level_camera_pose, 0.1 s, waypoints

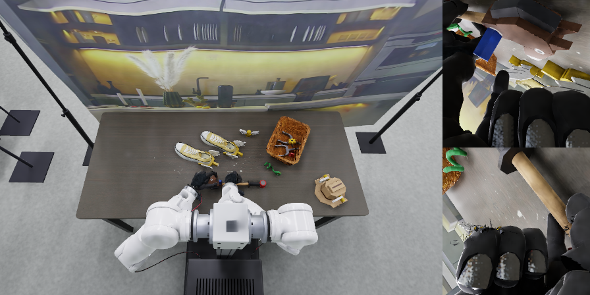R 98 1333 467, 19 98 -2, -3 -1 -100, 11, tips 12 -146 198, 10 -158 188, 2 -128 109, 15 -127 98, 24 -125 89. L -11 1272 466, 94 34 -2, -1 9 100, 31, tips -16 140 192, -9 174 188, -18 123 105, -6 123 92, 0 126 80. Camera 1347, 1 88 47, 100 -2 0
R525833367519598498497499400011t500500500i500500500m500500500r500500500l500500500 L497818367594534498499509600031t500500500i500500500m500500500r500500500l500500500

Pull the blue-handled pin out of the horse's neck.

R525833367519598499497499400000t500499500 L502820366594533497499510600030i499501500
